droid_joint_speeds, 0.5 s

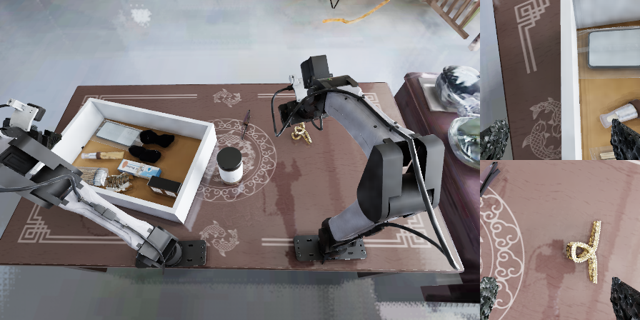R joints 9 89 71 -44 -2 -5, 374 -168 153, 46 10 -88, 22 -97 1, 91. L joints 59 132 124 -60 37 74, 355 628 151, 67 -5 -74, -31 -93 -21, 80. Camera -119 13 746, 50 1 -87, -4 -100 -3

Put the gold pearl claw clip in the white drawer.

[-0.20, 0.11, -0.03, 0.14, -0.09, -0.12, 0.00, 0.00, 0.00, 0.00, 0.00, 0.00, 0.00, 0.15]
